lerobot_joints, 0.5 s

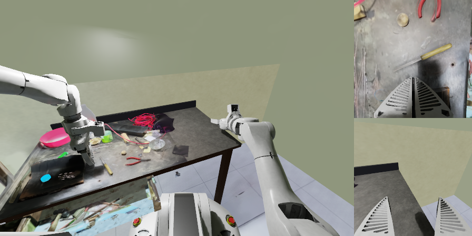R joints -67 0 1 -102 -1 -54 1, 515 -245 94, 91 -2 -42, -2 -100 1, 119. L joints -35 57 146 -86 -38 31 -56, 253 436 21, 0 1 -100, -94 -33 -1, 2. Base. Camera -239 23 527, 88 1 -48, 0 -100 -1
{"right_j1.pos": -66.9, "right_j2.pos": -0.3, "right_j3.pos": 0.9, "right_j4.pos": -102.1, "right_j5.pos": -1.0, "right_j6.pos": -54.0, "right_j7.pos": 0.7, "right_grip.pos": 99, "left_j1.pos": -34.9, "left_j2.pos": 57.5, "left_j3.pos": 146.2, "left_j4.pos": -86.2, "left_j5.pos": -37.5, "left_j6.pos": 30.7, "left_j7.pos": -56.3, "left_grip.pos": 2, "forward.pos": 0.0, "left.pos": 0.0, "turn_left.pos": 0.0}

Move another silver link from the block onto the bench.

{"right_j1.pos": -66.9, "right_j2.pos": -0.3, "right_j3.pos": 0.9, "right_j4.pos": -102.1, "right_j5.pos": -1.0, "right_j6.pos": -54.0, "right_j7.pos": 0.7, "right_grip.pos": 99, "left_j1.pos": -34.3, "left_j2.pos": 57.3, "left_j3.pos": 146.0, "left_j4.pos": -85.8, "left_j5.pos": -37.9, "left_j6.pos": 30.4, "left_j7.pos": -56.1, "left_grip.pos": 0, "forward.pos": -0.1, "left.pos": 0.1, "turn_left.pos": 0.0}
